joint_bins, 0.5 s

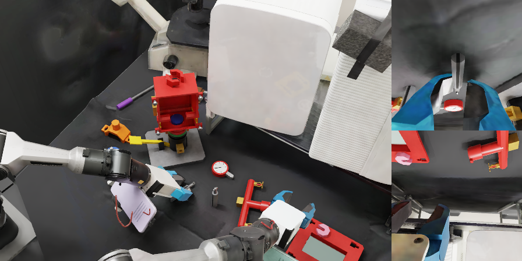R joints -26 75 -42 54 26 -115, 413 -381 150, 78 -2 -63, -1 100 -3, 41. L joints -51 109 -78 19 44 -88, 369 -85 15, 49 -15 -86, 31 95 1, 22. Camera -191 -482 1119, 53 34 -78, 54 -84 0

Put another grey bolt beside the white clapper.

106 100 138 117 182 155 79 107 108 120 144 150 105 45
